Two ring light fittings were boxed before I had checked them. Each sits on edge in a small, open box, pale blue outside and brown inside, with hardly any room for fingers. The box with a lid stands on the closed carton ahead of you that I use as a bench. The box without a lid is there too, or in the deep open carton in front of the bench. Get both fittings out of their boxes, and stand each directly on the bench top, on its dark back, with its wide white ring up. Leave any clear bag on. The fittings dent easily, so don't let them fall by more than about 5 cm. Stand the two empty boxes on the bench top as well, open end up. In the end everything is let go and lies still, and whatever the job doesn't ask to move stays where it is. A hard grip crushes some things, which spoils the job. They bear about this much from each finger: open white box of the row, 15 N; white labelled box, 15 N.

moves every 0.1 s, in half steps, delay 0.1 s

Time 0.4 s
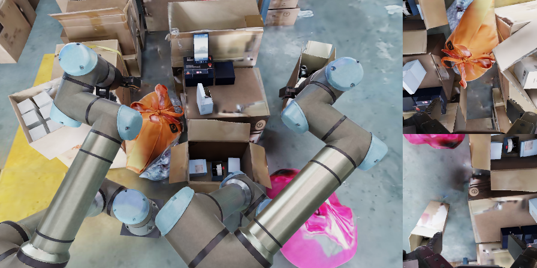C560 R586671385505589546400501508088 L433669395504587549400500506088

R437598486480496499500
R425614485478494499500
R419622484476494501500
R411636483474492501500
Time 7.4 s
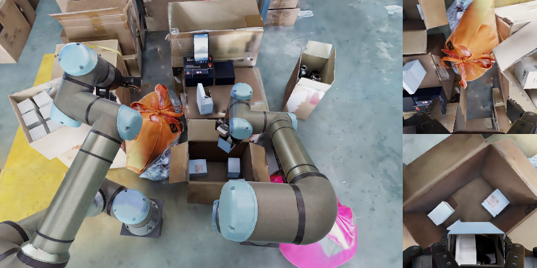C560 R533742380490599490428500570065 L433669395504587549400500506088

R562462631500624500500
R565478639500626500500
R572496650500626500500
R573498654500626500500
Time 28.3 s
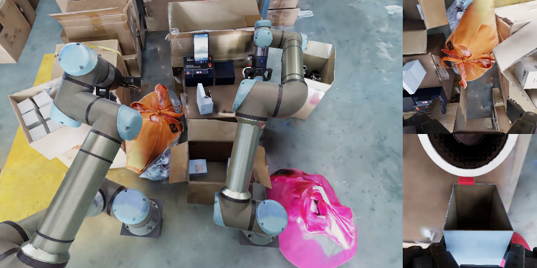C560 R577750461504588453600500509066 L433669395504587549400500506088

R504474482570502505500
R504478484576500508500
R502488486576500506500
R501496490574500507500
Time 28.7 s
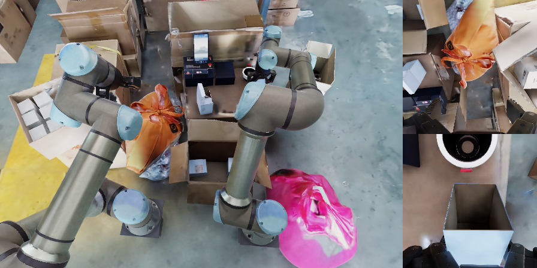C560 R578746459500600495600500508066 L433669395504587549400500506088

R501508496574502505500
R502516502576502508500
R499526506580500506500
R501530508580500506500
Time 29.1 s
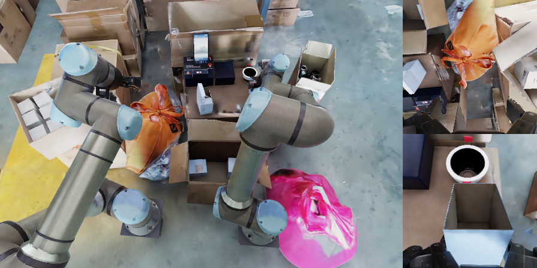C560 R578747459497591542600500508066 L433669395504587549400500506088

R499534508572500505500
R499538508564502506500
R499534506544500506500
R500530502528500504500
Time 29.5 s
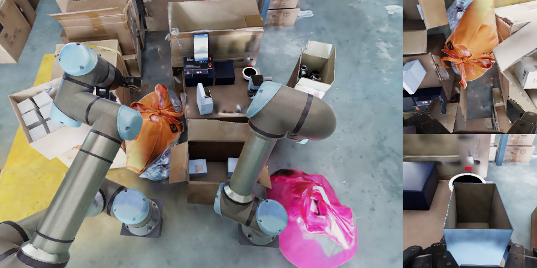C560 R577752461494563577600500508066 L433669395504587549400500506088

R502520500514500502500
R500520498510502501500
R502514498504500501523
R500510498500500500523
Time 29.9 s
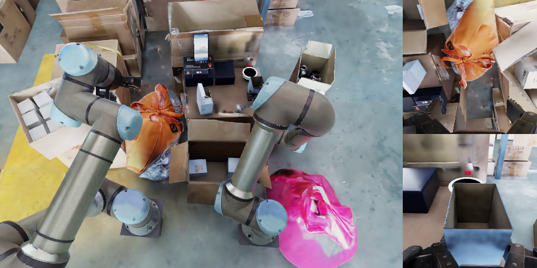C560 R577755461494554584600500508066 L433669395504587549400500506088

R500506498498500500521
R500504498500500500507
hold
hold
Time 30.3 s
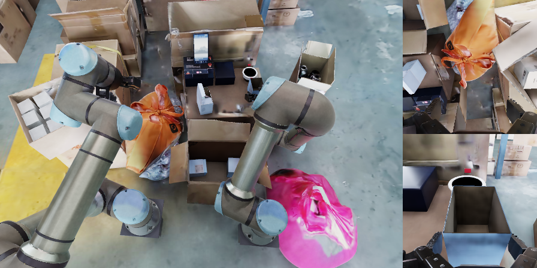C560 R577756461493554584600500508088 L433669395504587549400500506088

R502504498
hold
hold
hold
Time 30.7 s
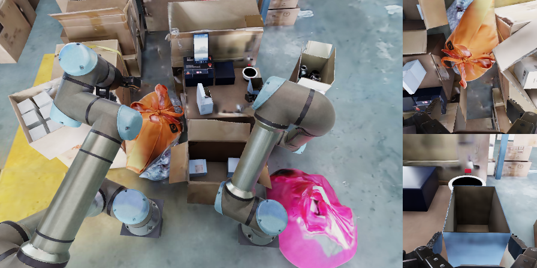C560 R578756461493554584600500508088 L433669395504587549400500506088

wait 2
R498490484
R498482469
R498460439
R500446419
R495434399
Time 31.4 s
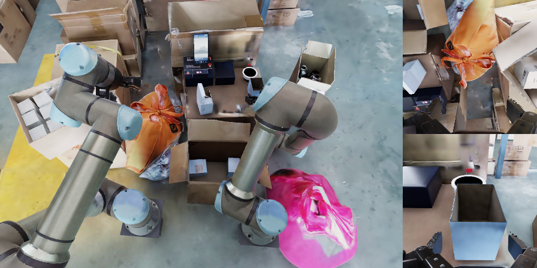C560 R577753454493555584600500508088 L433669395504587549400500506088

R491434396
R460444402500498500500
R435452411498496500500
R393476440498492500500
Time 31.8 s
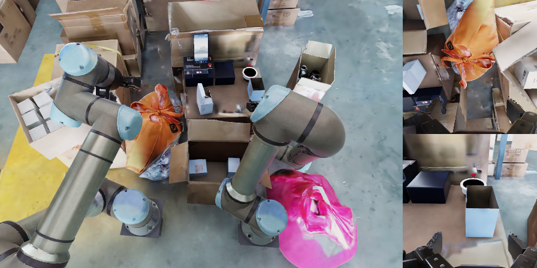C560 R573742435493555583600500508088 L433669395504587549400500506088

R372490462498490500500
R347508483498488500500
R341512486498488500500
R338514492498488500500
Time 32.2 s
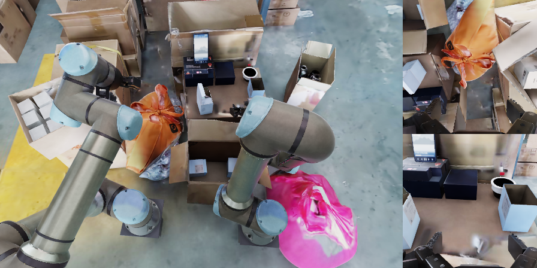C560 R550741428488556582599500515088 L433669395504587549400500506088

R342512492498488500500
R356510494498490500500
R370510494498490500500
R408508496500492500500
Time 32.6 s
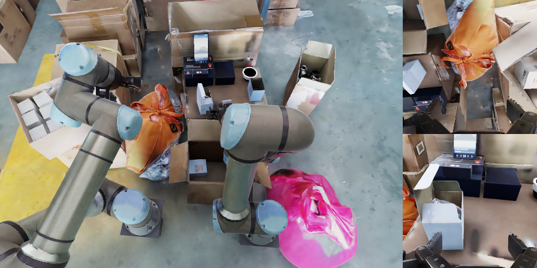C560 R522743427482557580598500522088 L433669395504587549400500506088

R434506496
R470502498
R486500500
hold
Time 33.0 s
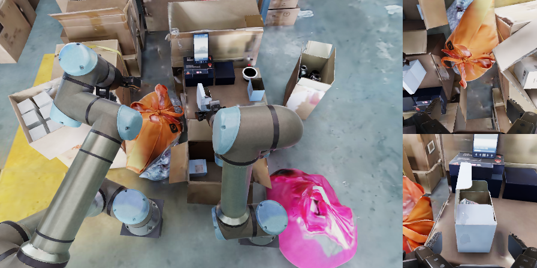C560 R511745426480557579597500524088 L433669395504587549400500506088

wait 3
R504488499494500501490
R508476499488500502490
R514456500477500505471
R518446502471498506480
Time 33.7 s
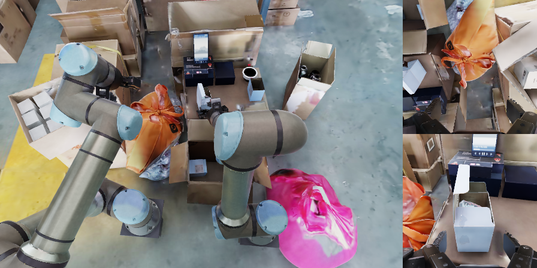C560 R512742426479561576597503524077 L433669395504587549400500506088

R521444509463498507461
R521452513461496509478
R515472524458496511466
R510486532456494513483
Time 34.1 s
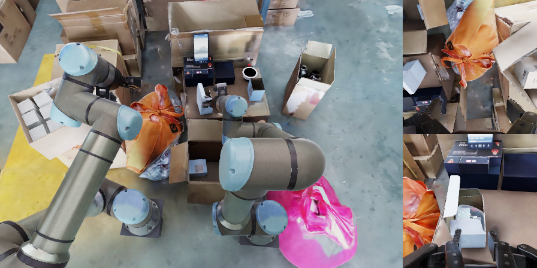C560 R515734428475576560596513524038 L433669395504587549400500506088

R504496545452490512471
R504496551448488514485
R500498550454488512481
R498500544462490511494
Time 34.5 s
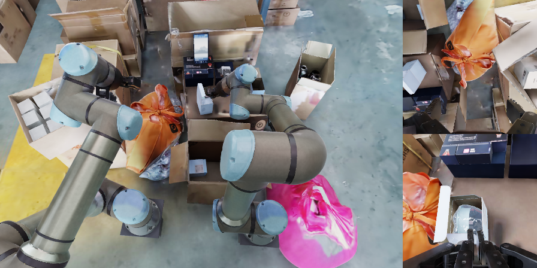C560 R516732436465588532593528524007 L433669395504587549400500506088

R492510529473492507495
R491516523477492503500
R486528514484494500500
R486534514486494500500
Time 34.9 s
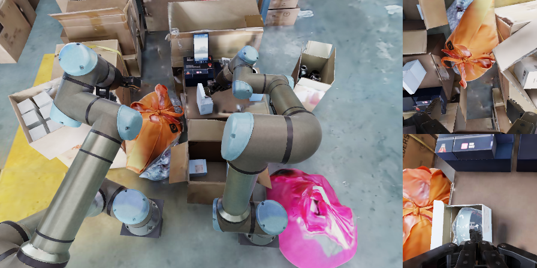C560 R515734441460591515590536522001 L433669395504587549400500506088

R487532506490496501499
R489524505492496499499
R492512501
R496506501
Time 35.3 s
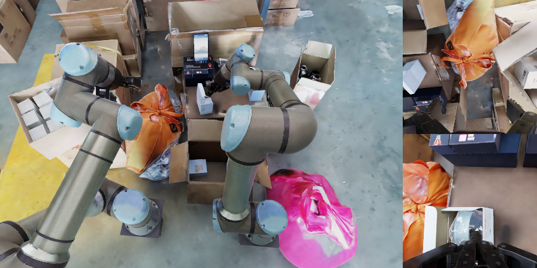C560 R513739443460591508590537523001 L433669395504587549400500506088

hold
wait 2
R496510499
R494518501
R490526503
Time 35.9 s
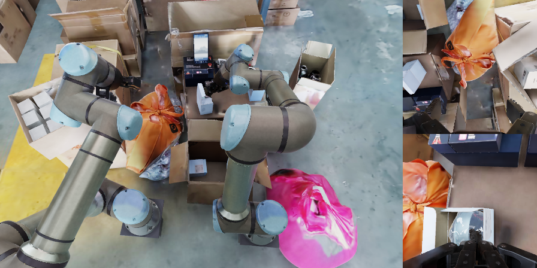C560 R513740443460591508590537523001 L433669395504587549400500506088

R488526500
R486516498500500500514
R484506496500500500506
R483496494500500500520
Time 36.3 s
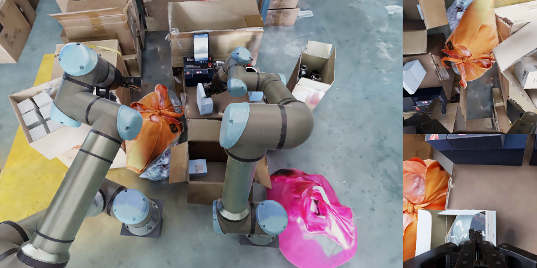C560 R511743444460591508590537523009 L433669395504587549400500506088

R481494494500500500509
R479492493500500500533
R477490493500500500519
R478490495500500500532
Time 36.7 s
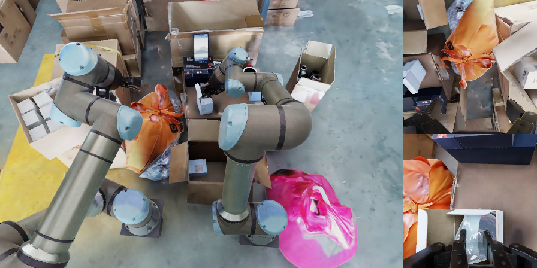C560 R507743442460591507590537523032 L433669395504587549400500506088

R480492497500500500518
R484494498500502500521
R488498498500502500507
R494498499502500500510
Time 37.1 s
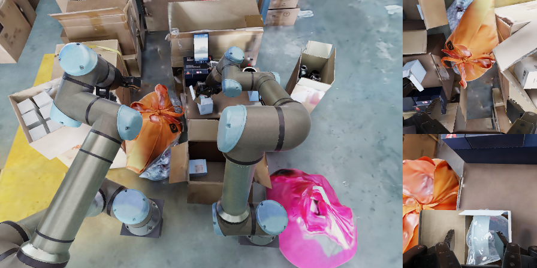C560 R504742442460591507590537522061 L433669395504587549400500506088

hold
hold
hold
hold
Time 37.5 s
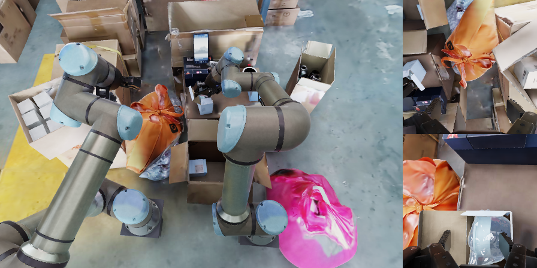C560 R503742442460591508590537523068 L433669395504587549400500506088

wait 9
R504496501500494498488
R508492501501486494488
R516486504502470488468
R517486506502460482479
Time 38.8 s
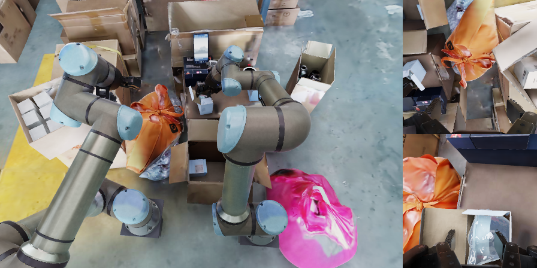C560 R504741442462592506589535528055 L433669395504587549400500506088

R515490506504448480470
R512496503507442479487
R508500501514414482490
R504502501520390482500
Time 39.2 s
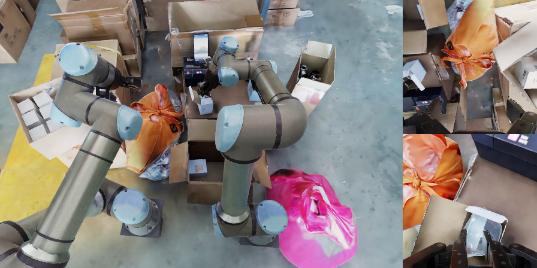C560 R507739442473596498578523558024 L433669395504587549400500506088

R500502500526364487500
R500502502526356487500
R500504500519388490500
R502504500511428493500
